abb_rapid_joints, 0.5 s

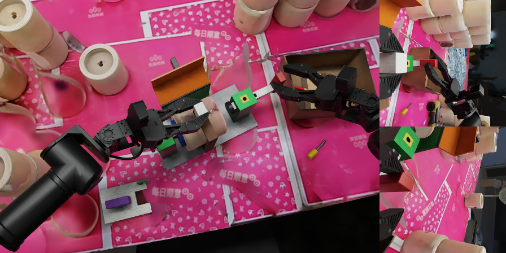R joints 17 -59 -1 -102 -46 10 30, 502 -321 168, 68 57 -45, 64 -77 -2, 59. L joints -59 50 -82 -103 56 4 -23, 438 -57 243, 20 -93 -32, -98 -21 0, 32. Camera 213 28 1021, 24 -6 -97, -25 -97 0
T_ROB_R: MoveAbsJ [16.7,-58.6,-1.4,-101.5,-45.7,9.9,29.9], vmax, fine, tool0;
T_ROB_R: g_MoveTo 58.6;
T_ROB_L: MoveAbsJ [-58.5,50.2,-81.7,-103.4,55.9,4.0,-22.7], vmax, fine, tool0;
T_ROB_L: g_MoveTo 31.9;

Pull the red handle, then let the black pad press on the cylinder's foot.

T_ROB_R: MoveAbsJ [17.5,-58.2,-1.4,-105.1,-45.2,11.9,25.0], vmax, fine, tool0;
T_ROB_R: g_MoveTo 54.7;
T_ROB_L: g_MoveTo 0.0;
